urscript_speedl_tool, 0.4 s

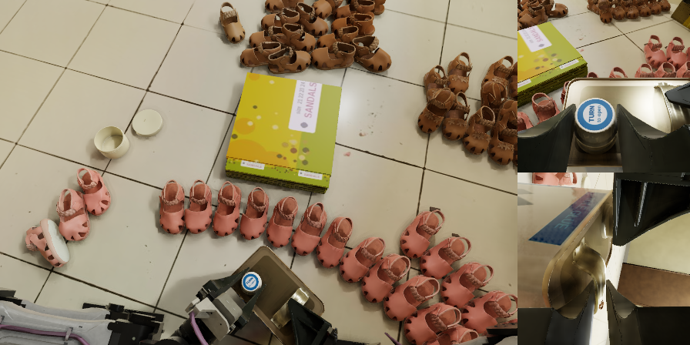R 62 687 16, -78 27 57, -20 -96 18, 10. L -11 676 66, 71 3 70, 70 2 -72, 39. Camera 965, 0 92 38, 100 0 0

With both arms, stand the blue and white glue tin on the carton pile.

speedl(in_tool([0.003, 0.001, 0.001, 0.00, 0.01, -0.01]), a=5) # right
rq_move(242) # right
speedl(in_tool([0.044, -0.002, -0.002, 0.00, 0.07, -0.09]), a=5) # left
rq_move(255) # left
